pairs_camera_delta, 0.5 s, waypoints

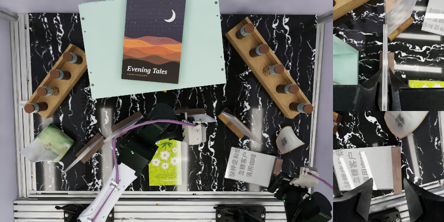R 403 234 894, 19 -58 79, 96 26 -4, 51. L 80 34 807, 85 -10 52, 6 99 9, 6. Camera 1006, 1 10 -100

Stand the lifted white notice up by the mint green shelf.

R: position x=+14 y=+38 z=+41 rotation rx=-13.5 ry=-0.4 rz=-2.6 grip=+1 | L: position x=-3 y=+11 z=+7 rotation rx=-0.7 ry=+1.0 rz=+3.7 grip=-6
